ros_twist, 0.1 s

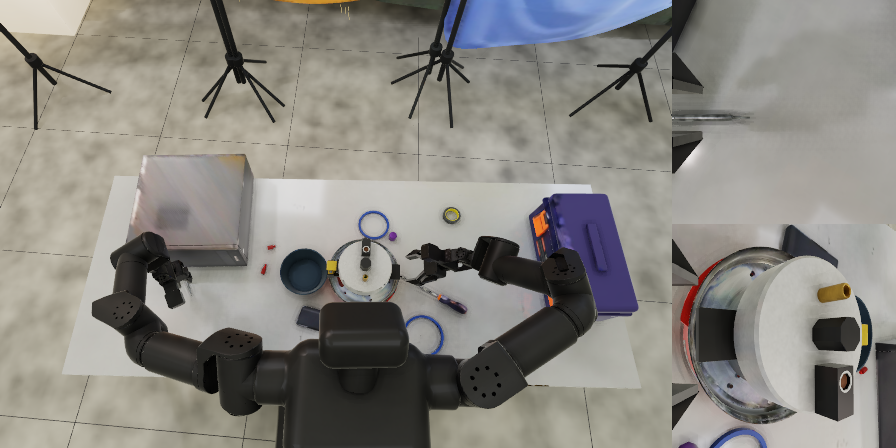R 351 -191 136, 2 71 -71, 100 -3 -1, 73. L 309 571 68, 0 -2 -100, -46 89 -1, 29. Camera -19 35 1404, 38 1 -92, 3 -100 0

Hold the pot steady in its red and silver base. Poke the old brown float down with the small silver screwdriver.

right_twist: {linear: {x: 0.000, y: 0.000, z: 0.000}, angular: {x: 0.00, y: 0.00, z: 0.00}}
right_gripper: {position: 0.074}
left_twist: {linear: {x: -0.002, y: 0.032, z: 0.000}, angular: {x: 0.01, y: -0.01, z: -0.02}}
left_gripper: {position: 0.030}
